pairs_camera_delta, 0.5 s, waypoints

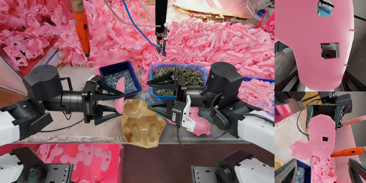R 42 14 494, -99 -1 12, -6 -81 -58, 81. L -52 34 475, 99 6 9, 10 -80 -59, 61. Camera 648, -1 -57 -82

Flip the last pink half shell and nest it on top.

R: position x=-6 y=-5 z=-16 rotation rx=+4.1 ry=-5.5 rz=+0.0 grip=+1 | L: position x=+15 y=-9 z=-12 rotation rx=+3.0 ry=+5.3 rz=-2.8 grip=-5
